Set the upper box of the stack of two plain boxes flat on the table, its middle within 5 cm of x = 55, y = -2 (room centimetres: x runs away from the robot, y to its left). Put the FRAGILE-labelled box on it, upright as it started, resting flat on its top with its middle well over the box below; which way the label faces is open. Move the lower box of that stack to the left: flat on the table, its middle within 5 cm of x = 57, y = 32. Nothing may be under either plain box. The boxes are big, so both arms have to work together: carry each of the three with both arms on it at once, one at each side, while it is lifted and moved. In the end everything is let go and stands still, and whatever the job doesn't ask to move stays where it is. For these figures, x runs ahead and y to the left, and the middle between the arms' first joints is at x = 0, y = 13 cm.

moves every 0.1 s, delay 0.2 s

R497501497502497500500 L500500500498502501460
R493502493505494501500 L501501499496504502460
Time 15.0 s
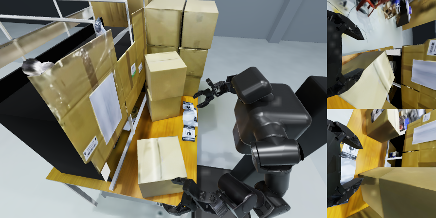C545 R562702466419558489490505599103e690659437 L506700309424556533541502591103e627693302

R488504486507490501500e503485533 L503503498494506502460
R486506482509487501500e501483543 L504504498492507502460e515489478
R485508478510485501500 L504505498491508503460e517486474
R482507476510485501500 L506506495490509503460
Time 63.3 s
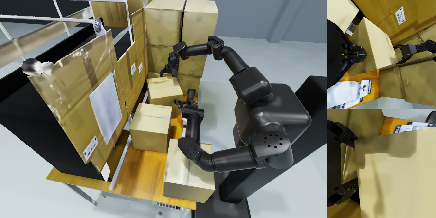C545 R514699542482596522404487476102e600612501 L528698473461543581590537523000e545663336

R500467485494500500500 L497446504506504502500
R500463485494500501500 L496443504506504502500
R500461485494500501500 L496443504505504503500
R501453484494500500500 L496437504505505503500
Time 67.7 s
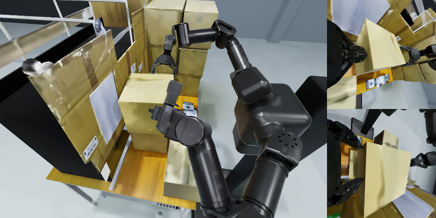C545 R502637437482577438402487511104e598589493 L495630375478564573592538495000e552620267

R497495458492497501500 L496498477497502501500
R496495451491497502500 L494497471497502501500
R499495464494497501500 L498497483
R499496465494497501500 L498497484498502501500
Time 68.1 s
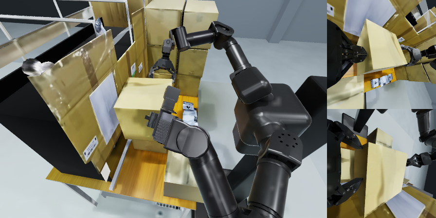C545 R500637425482570431402487512104e595590492 L492630364478567571592538493000e557620262

R497494458492498502500e487504495 L496497478498502501500
R497495452492497502500 L495497472498502501500
R500495465495497501500 L498499484
R500496465495497501500 L498499484498502500500e503505498
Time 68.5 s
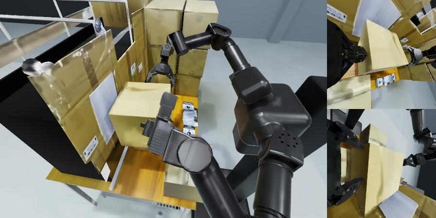C545 R497637413481564425402487514104e590591490 L488629352477570568592538492000e561620259

R498494458493498501500 L496499478497502500500e503505498
R497496453493498501500 L494499473498502500500
R500495465495497501500 L498499485
R500496465496497502500 L498500484499502500500
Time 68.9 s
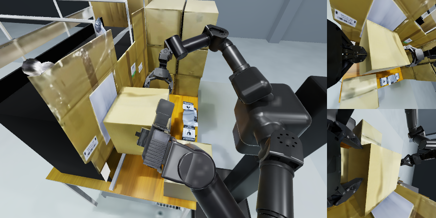C545 R495637402480558421402487515104e586591487 L485629341477572565592538490000e563620257

R498495459494498502500 L495501478498502501500
R498496452494498502500 L494503472497502500500
R500497466496498501500 L498502485
R500502467496498501500 L497507487499502500500
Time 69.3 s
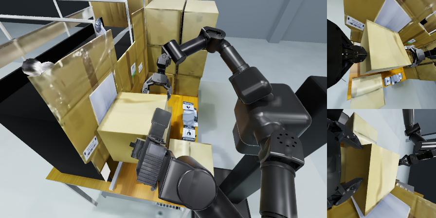C545 R492637390479553418402487516104e581592484 L482630330477574563592538489000e566620255

R498506462494498502500 L495512482498502501500
R498510456494498501500 L495516476497502500500
R501504468496498501500 L498511488
R501510474e488511492 L499517493499502499500
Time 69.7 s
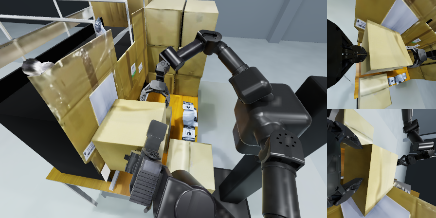C545 R490642380478549416402487517104e575595481 L479634320476577560591539487000e568621254

R500518474e486514491 L498525493498502500500
R500526470499499500500 L498532490497501500500
R502515477 L500521497
R503518484501498500500 L502523503
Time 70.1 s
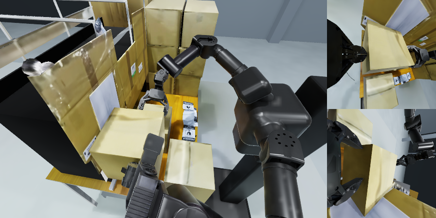C545 R488650373478548415403486518104e570599477 L477642313475579556591539487000e570622253

R502524488503499500500 L501530507499502500500
R504533487505499499500 L503538506
R504521489503499500500 L504524508499503500500
R504521491504499499500 L504524510
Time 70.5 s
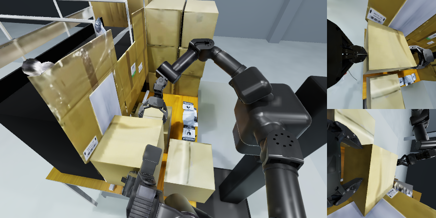C545 R487661371477553418403486518104e567602474 L476654311474580554592538487000e572624252

R503527494507499499500 L503529512499502501500
R504534493509499499500 L505538511
R505521492505499499500 L505525511e500509501
R504520492506499499500 L505524511500503499500e499510501
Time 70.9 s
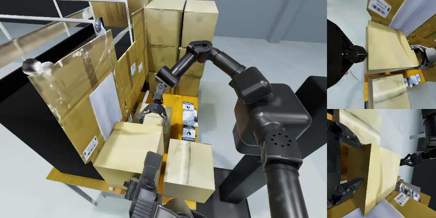C545 R487673371477561424403486518104e564603471 L475665310473581552591539487000e574625251

R503527495510500499500 L503531513500502500500
R503532495512500498500 L504537513499502499500
R503531495513500498500e489501479 L505536512
R502532495514500498500e488502476 L503536513500502500500
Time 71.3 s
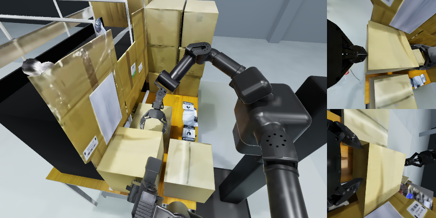C545 R487685372478572434403487518104e561603465 L475677310473583549592538487000e574628251

R503521492510500499500 L503528511
R503521492511500499500 L503527511
R502525494514501498500 L502528513500502500500
R502523493513500498500 L503529511
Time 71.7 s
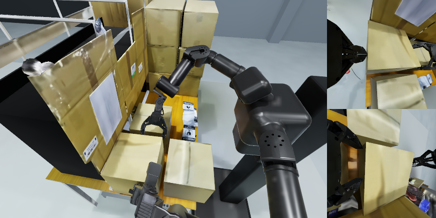C545 R487699375479586453403487518104e556603455 L475690311472584548591538486000e574631251

R502517493510499499500e491508476 L503521512
R502515492505499499500e494515489 L503518513502502501500
R503515488 L503519511
R504511489 L503515508
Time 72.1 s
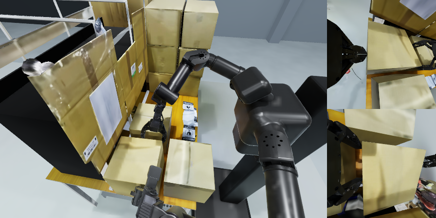C545 R487707376480592465403486518104e554605448 L475699311472584547591538486000e573633252

R503507492 L502510506502503499500
R505502503 L500504496
R506499513e505505521 L498501486
R503498513e504506518 L497499486
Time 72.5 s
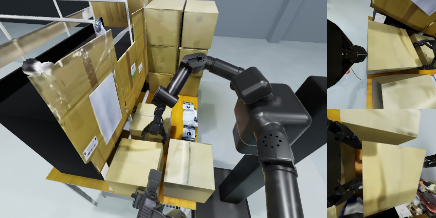C545 R488711376481591464402487517104e553608449 L476703310474583548591538484000e573634252

R506487510 L500492488
R509475510 L504485489
R504473512 L503484489
R503479509 L502486492
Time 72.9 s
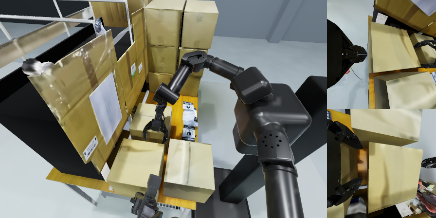C545 R490706381482591463402487517103e555608455 L476701305475583549592537484000e574633252

R503489504 L501492498
R501495501 L499495500
L499498501
L499498501
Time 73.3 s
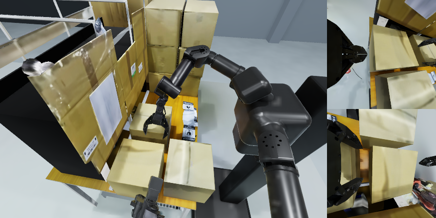C545 R491701383481591463402486517103e557603458 L477698303474583549591537484000e575631251

L499498501
L499498501
L499498501
L499498501
L499498501
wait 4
R510495499497500502500 L503500498
R519489497494499503500 L507500496501500501500
R527484498490498504500 L512502493
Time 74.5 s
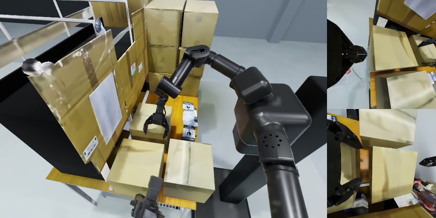C545 R492700383480591462402486517103e559603462 L477697303474583549591538484000e576631250

R530481498489498505500 L516505491501500501500
R530483500490498504500 L516504492
R531485500489498505500 L519505491502501500500
R533487503489498506500 L521504493503502501500
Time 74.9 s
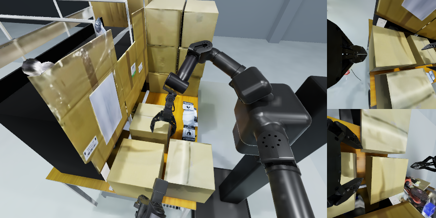C545 R504694382477583450403483516103e567603475 L481697301472581551590541485000e581628248

R536489506489498505500 L523506490502501501500
R522494504493499503500 L516505493
R521501507494499504500 L520506494502500500500
R528503510492497506500 L528505497504501502500
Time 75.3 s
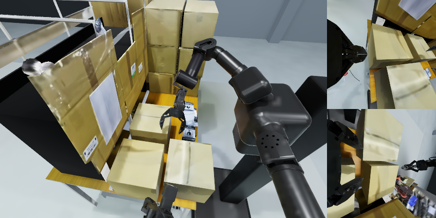C545 R516689383473574438404478516103e579607488 L488697298471579554589543485000e587623246

R537507514491498505500 L535507492504502502500
R523505509494499502500 L523506493
R520511508495499502500 L524507495502501500500
R521516510495499506500 L532506500505502502500
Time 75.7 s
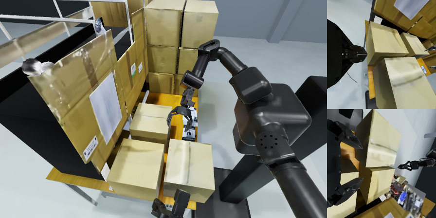C545 R527690387469564430406471515103e592614498 L499698297469574560587548485000e594618245

R528523514494499505500 L540509497505502502500
R519515508496499502500 L527508496
R518516503497500501500 L527507498503502502500
R521515498496498505500 L532507502505503504500
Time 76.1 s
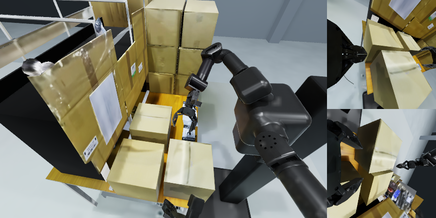C545 R534696391466558426407466515103e600619501 L509699297468570564585551486000e599614244

R527521498494498505500 L540511499506503503500e507489501
R518515499496499502500 L526507499504502501500e502492501
R518516498497499502500 L527512498503502501500
R520514494496498507500 L531510502505503505500
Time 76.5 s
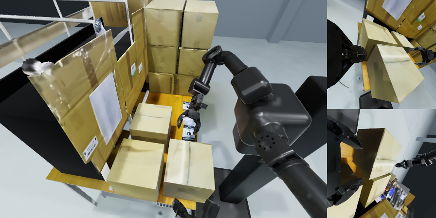C545 R542701390465551421409460515103e604624503 L520701298467563571581557487000e601612244

R525518494496498505500 L535512501505503504500
R518514496497499503500 L522507500503501502500
R515512498498499503500 L517506500502501502500
R514511499499499504500 L516505502503502503500
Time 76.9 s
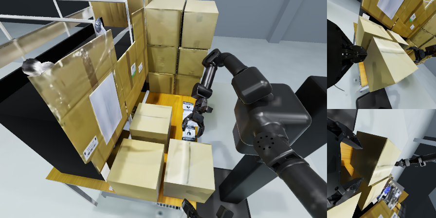C545 R549705387463543418413453514103e605628503 L531704299466556576577563487000e603611244

R513511499499499504500 L516506502503502502500
R511509499499499503500 L512505501502501502500
R509508500499499502500 L510504501502501502500
R506505500 L507503501
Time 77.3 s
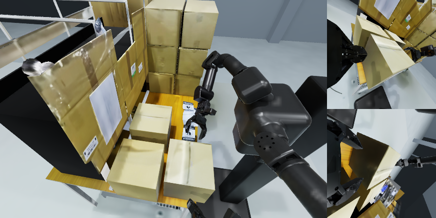C545 R553708387461540417416447514103e605630503 L537706300466552578573567488000e603612244

R505505500500500501500 L506503501
R505504501500500502500 L506502501501500501500
R506505501500499502500 L506502501
R505505501 L506503500501501501500
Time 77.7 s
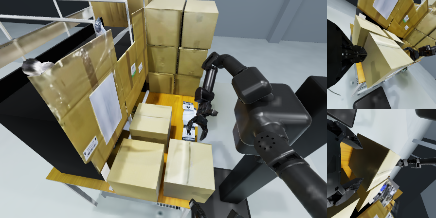C545 R555710387461538416418445514103e605632503 L539706301466550580572568488000e604613244

R505505502500500502500 L506503500
R504504501e504505500 L504502501
R503503501 L502501501
hold
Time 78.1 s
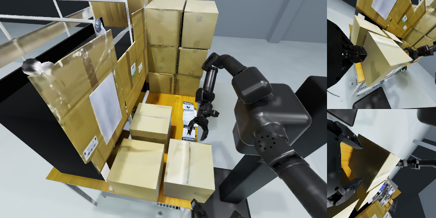C545 R557711387460537416419443513103e605632503 L541707301466549580571569488000e604613244

hold
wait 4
R495504491 L498503505
R491508482 L496506510
R490509473 L496508517
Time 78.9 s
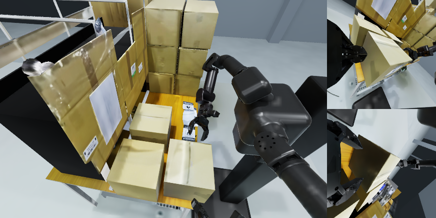C545 R556712386460537416419443514103e603634501 L541708301465549580571569488000e603614244

R489511470 L495509519
R492508473 L497507518
R494506477 L499505516
R496503482 L502503516
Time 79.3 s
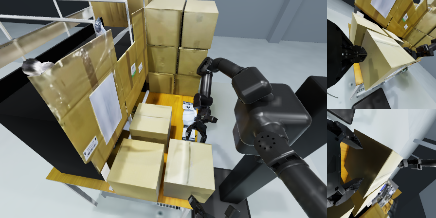C545 R552716376460537416419443513103e592638496 L538711307465549580571569488000e602615244

R498500484 L504501517
R499497489 L504498515
R500494490 L505496515
R501483492 L506484514
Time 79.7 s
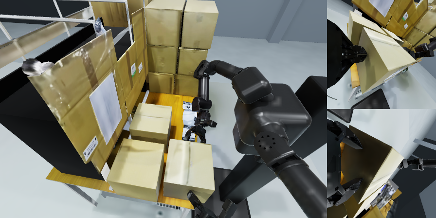C545 R550717371460538417419443513104e587640493 L538712311464550579571569488000e602615244

R502471493 L506473512503502500500
R502467493497498501500 L505470512504502501500
R502471493497498501500 L505474512503503500500
R503481493 L506483513503503500500
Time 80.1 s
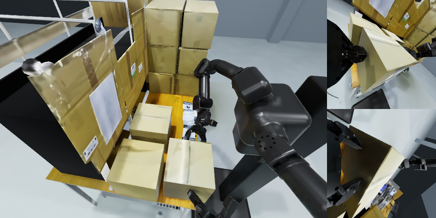C545 R549711371460539417419443513104e588638494 L538706311463550578571570489000e605611244

R503487493 L506490513503503500500
R503491494 L506493513503502500500
R503492494 L506494513503502500500
R503492493 L506494513503503499500
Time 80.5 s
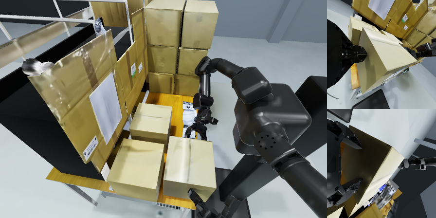C545 R549709371460539417419443513104e589636495 L538703312463551578571570488000e607609245

R503492493 L506494513503503499500
R503492493 L506494513503503500500
R503492493 L506495512503503500500
R503492493 L506494512503502499500
